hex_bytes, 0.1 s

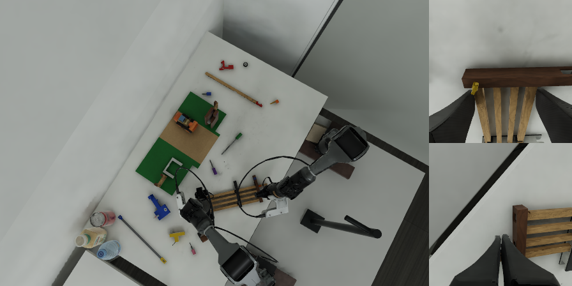R 211 1408 39, -23 97 -3, -95 -23 -20, 0. L -23 1419 -12, 24 97 7, -22 -2 98, 65. Camera 1440, 0 99 17, 100 0 0

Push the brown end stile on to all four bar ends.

7F97FD800800800800FFF800800800800800800B7A
